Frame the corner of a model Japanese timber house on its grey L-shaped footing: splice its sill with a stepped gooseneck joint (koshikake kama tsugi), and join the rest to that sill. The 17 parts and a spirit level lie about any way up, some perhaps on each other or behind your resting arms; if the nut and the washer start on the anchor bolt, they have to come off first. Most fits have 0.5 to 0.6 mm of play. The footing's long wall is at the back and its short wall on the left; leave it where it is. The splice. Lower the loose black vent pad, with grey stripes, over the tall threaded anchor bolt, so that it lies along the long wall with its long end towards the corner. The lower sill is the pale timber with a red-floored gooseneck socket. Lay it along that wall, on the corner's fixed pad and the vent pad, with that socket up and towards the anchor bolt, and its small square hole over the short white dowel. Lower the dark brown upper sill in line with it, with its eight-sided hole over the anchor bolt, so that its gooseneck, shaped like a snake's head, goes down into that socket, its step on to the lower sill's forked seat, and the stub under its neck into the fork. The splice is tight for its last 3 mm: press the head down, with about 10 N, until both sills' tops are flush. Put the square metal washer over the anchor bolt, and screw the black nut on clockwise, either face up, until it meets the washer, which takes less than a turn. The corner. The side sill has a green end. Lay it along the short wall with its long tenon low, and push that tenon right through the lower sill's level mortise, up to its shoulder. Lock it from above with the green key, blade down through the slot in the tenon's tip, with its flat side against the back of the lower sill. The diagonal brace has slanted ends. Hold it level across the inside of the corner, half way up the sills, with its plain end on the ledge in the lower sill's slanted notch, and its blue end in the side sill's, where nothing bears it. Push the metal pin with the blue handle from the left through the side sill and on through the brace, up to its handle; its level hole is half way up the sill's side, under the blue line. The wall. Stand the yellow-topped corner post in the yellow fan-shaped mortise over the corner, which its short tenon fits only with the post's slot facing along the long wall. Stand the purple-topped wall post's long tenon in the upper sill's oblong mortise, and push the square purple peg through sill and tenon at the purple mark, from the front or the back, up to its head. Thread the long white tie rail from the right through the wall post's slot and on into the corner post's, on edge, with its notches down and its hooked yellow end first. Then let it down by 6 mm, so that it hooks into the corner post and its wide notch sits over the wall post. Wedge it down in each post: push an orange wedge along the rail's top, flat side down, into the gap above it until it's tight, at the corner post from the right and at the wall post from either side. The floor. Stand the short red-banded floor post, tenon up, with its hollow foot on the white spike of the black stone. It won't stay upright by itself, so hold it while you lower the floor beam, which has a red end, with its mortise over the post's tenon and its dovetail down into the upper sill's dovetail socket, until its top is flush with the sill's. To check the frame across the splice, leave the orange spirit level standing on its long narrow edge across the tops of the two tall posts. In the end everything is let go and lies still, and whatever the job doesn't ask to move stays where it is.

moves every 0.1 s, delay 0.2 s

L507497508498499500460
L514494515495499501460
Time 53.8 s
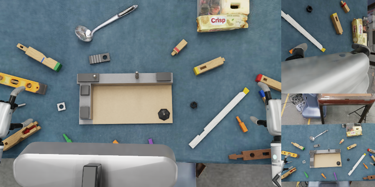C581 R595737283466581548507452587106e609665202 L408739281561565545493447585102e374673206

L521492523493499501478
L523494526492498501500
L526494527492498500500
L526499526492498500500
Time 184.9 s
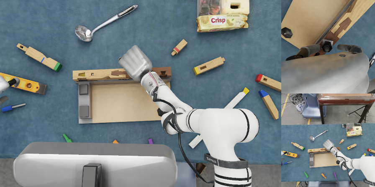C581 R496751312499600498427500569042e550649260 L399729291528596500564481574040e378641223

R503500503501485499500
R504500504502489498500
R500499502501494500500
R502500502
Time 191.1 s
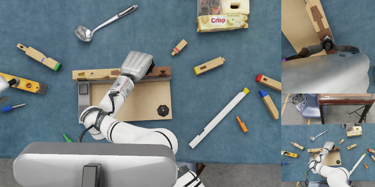C581 R497753312501600499531501595023e510665249 L399729291528596500564481574040e378641223

R496502501
R496502501
R496502501
R496502501501499501514
R496502501501499501514
R496502501500499501513
R497501501
hold
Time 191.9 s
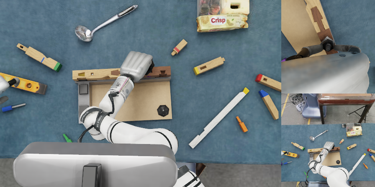C581 R497753312500600499531501595026e510665249 L399729291528596500564481574040e378641223

hold
R499498501500499500525
R498495502500499500525
R499495502500496501515
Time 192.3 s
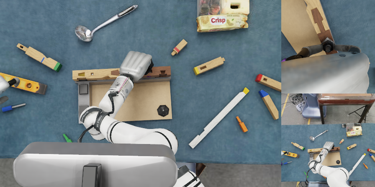C581 R496753313500600499530501595031e510665249 L399729291528596500564481574040e378641223

R500494502501493501505
R503495502500487499500
R503496501500483499500
R503496502500482500500
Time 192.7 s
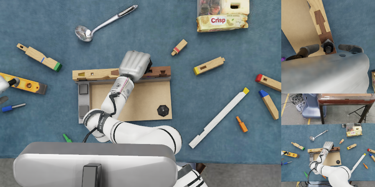C581 R495752313499600500522501598047e513662251 L399729291528596500564481574040e378641223

R504497501499482499500
R504496501500482499500
R504496501500482499500
R504497501500482499500
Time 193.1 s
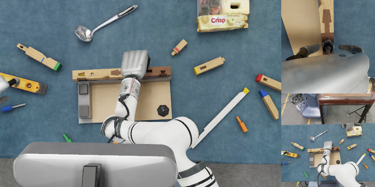C581 R495752313499600499496501600047e521655255 L399729291528596500564481574040e378641223

R504497502500482500500
R504497501500482500500
R505497502500482499500
R504497502501482499500
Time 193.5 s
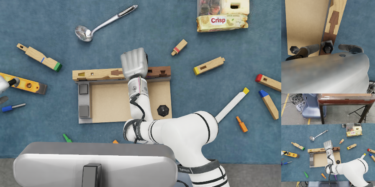C581 R495752313499600499470501595047e530651258 L399729291528596500564481574040e378641223

R504497502501482500500
R505497502500482500492
R506497503500483499492
R505496504501487499500
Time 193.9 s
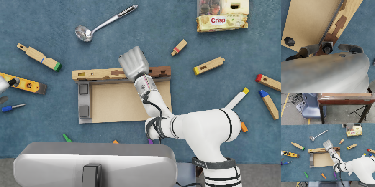C581 R494751312499600498442501582047e541649260 L399729291528596500564481574040e378641223

R505496505501490500500
R504496504501495500500
R504496505
R502496504
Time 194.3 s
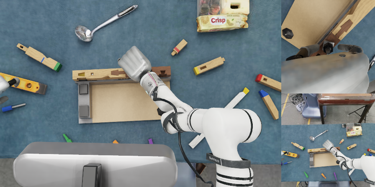C581 R495751312500600498430501572045e549649260 L399729291528596500564481574040e378641223

R502497504
R502497504
R501497503
R501497503
R501498502
hold
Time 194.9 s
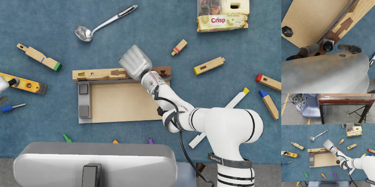C581 R496751313500600499431501572045e550649260 L399729291528596500564481574040e378641223

hold
hold
R500493500 L501505508502499503515
R500486500 L502510515503497507515
R507482498 L506516523504496510509
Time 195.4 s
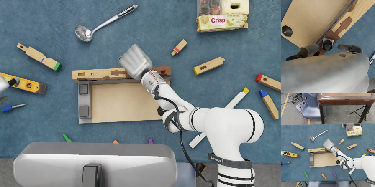C581 R496750313500600499431500572045e550648260 L398730291527596500564482574042e378641223

R514482495500500501500 L507519528505495512500
R514486495 L507516523504495509500
R521491494500500502500 L507516520503495508500
R530494491499500503500 L505517523504495510500
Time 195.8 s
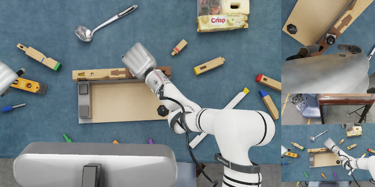C581 R500743312499600500431500572045e556642258 L400737301510599509562487577050e379643225

R535495491499501503500 L508517523503495509500
R533494491500500503500 L508518523503495508500
R534495490500499503500 L507518524504495509500
R535495491500500503500 L508519523504495509500
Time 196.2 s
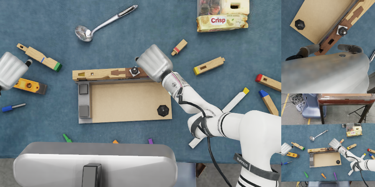C581 R511740309495600499431497573045e566640255 L400743310494599515560492580050e379648228

R535496491500500503500 L509518523503495508500
R535495490500500503500 L508519523503494508500
R536496491500500502500 L507518524504494508500
R536495492501499502500 L506523521504495508500
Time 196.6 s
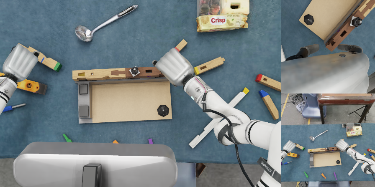C581 R524738306489599498432494573045e579639249 L402750320477595520556496583050e382658233

R537495492501499503500 L505526520504496508500
R538496492 L505528519504496508500
R538496491501500501500 L504520513503497506500
R537495491501500503500 L504514507501499503500
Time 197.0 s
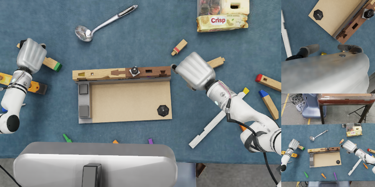C581 R538736302484599498432491572045e588638242 L403759329463590524551498586050e390669241

R538497491 L501510506501499502500
R538497492500500502500 L501508504
R537496491500500503500 L502507502
R537496491501499502500 L501505503500500501500
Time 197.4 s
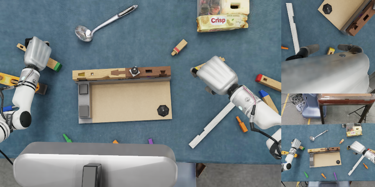C581 R552734299479598498433487573045e593638237 L404765332459588525549499587050e396676244

R535496491500499502500 L502504502
R530497492 L502503501
R524500492500500501500 L500502500500500501500
R517501493 L501502500
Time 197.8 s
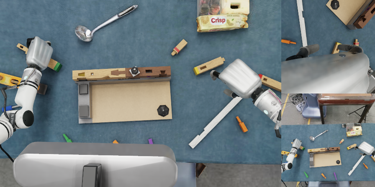C581 R566731296475597498433484573045e596640233 L404766333458587525549499587050e397678244

R513502493499499502500 L502502500
R505503496 L501500501
R505504496
R504503495
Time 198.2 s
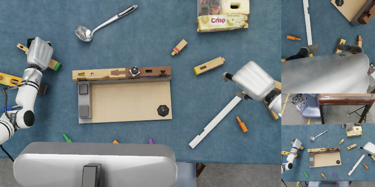C581 R574730294474597499433483573045e598642231 L404767333457587525549499587050e398679244

R506503495
R505503496499500502500
R505503496
R505504495
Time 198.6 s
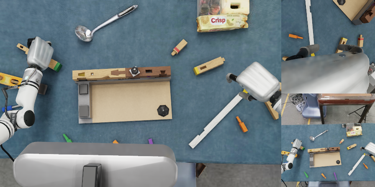C581 R577730294473596499433483573045e599643231 L404767333457587525549499587050e398679244

R503504496
R500504497
R498504497
R497504497
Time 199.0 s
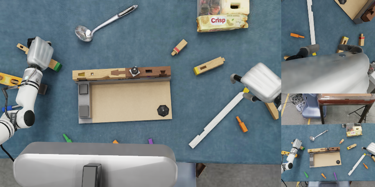C581 R579729293473596499434482573045e599644230 L404767333457587525549499587050e398679245

R498504497
R498504498
R498503498
R499501499
hold
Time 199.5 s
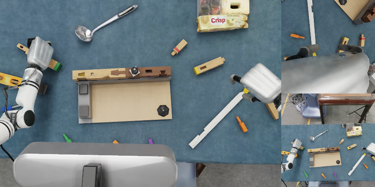C581 R579730293472596498434482573045e599644230 L404767333457587525549499587050e398680244

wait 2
L499509501
L498516501
L499519499
L497516498
L497513499
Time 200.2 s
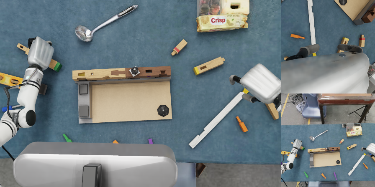C581 R579730292472596498434482573044e599644230 L404770334457587525549499587050e400682244

L498511499
L499510499
L498509499
L498509499
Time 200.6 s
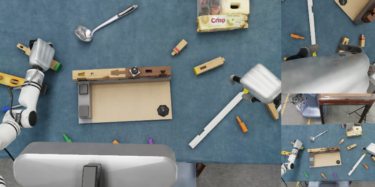C581 R579730292472596498434482573044e599644230 L403774334457587525549499587050e403687243

L498508498500500500485
L499506498500500500485
L499504499500500500485
L499502500500500500493
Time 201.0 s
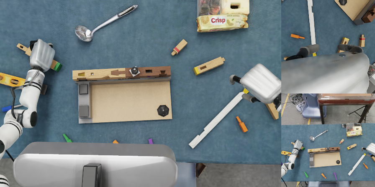C581 R579730292472596498434482573044e599644230 L403777334457587525549499587044e405690243

L499502499500500500468
L500502498499500500471
L500502498499500500474
L500502498499500500474
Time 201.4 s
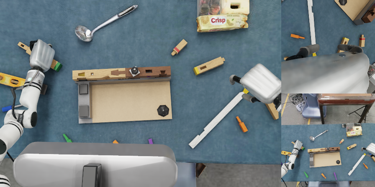C581 R579730292472596498434482573044e599644230 L402777335457586526549498587031e405690243

L500502499500500500474
hold
L500501498
L500501498
